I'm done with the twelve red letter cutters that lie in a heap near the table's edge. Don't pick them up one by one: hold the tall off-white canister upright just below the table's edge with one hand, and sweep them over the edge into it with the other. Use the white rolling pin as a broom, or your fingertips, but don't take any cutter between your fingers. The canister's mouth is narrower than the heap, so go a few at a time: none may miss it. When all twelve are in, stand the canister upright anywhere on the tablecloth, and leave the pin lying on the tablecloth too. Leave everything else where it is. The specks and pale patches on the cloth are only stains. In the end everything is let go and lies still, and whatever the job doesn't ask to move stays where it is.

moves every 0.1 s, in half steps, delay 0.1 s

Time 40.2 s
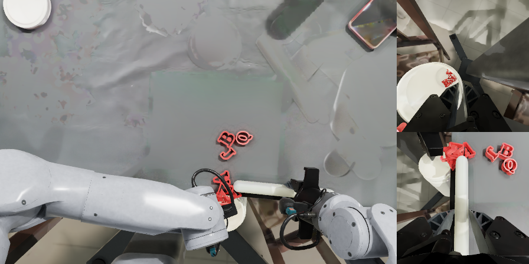C596 R539695199468595503509500600026e586581148 L496712178504595469405494470005e422627215

R500500498
hold
hold
R499502482 L500500500
R498502464 L498500500
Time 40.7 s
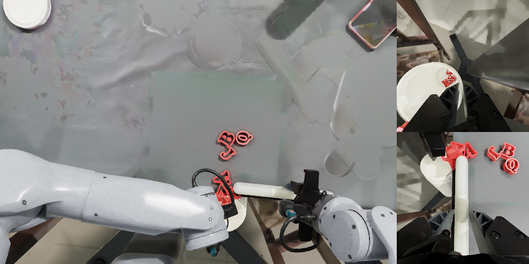C596 R539695198468595503509500600026e586580147 L496712178504595469405494470005e422627215

R496500470
R497500488
R509498511
R518498523
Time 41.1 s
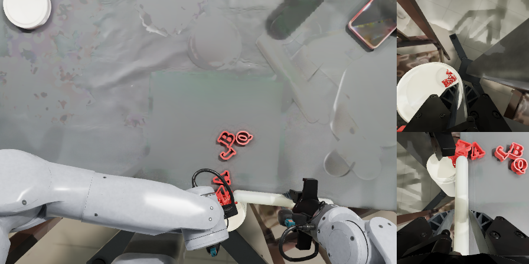C596 R539695194468595502509500600026e586580145 L496712178504595469405494470005e422627215

R520498553
R513498573
R503498578
R499500570
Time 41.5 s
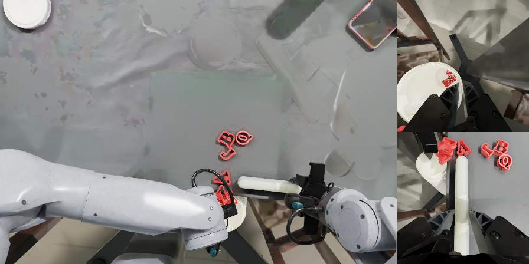C596 R541695204467595502510501600026e587581151 L496712178504595469405494470005e422627215

R477502548
R458502529
R454500525
R460500531
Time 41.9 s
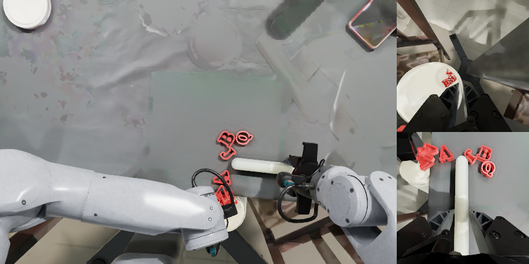C596 R537695213468595503510500600026e587583160 L496712178504595469405494470005e422627215

R474500508
R485498483
R492500464
R495502460
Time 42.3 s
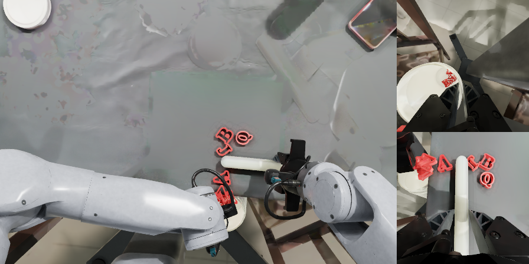C596 R532695213468595503508500600026e587583163 L496712178504595469405494470005e422627215

R498500476
R499500490
hold
hold
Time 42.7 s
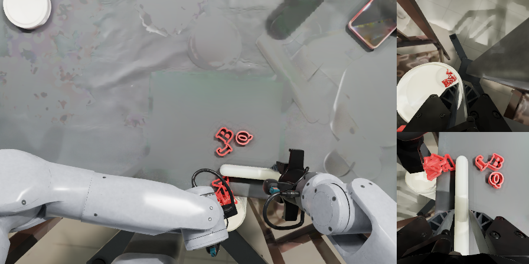C596 R531695209468595503509500600026e587583160 L496712178504595469405494470005e422627215

hold
L490502501
L482502501
R499500482 L488500501
R498500464
R498500472
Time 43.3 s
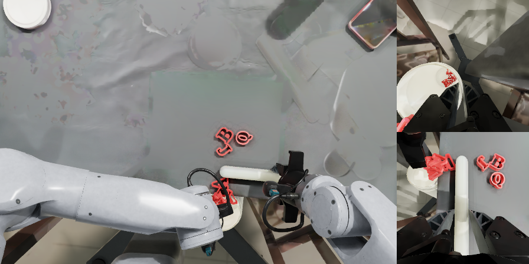C596 R531695207468595503508500600026e587583159 L494712179504595469405494470005e420627215

R499500490
hold
hold
hold
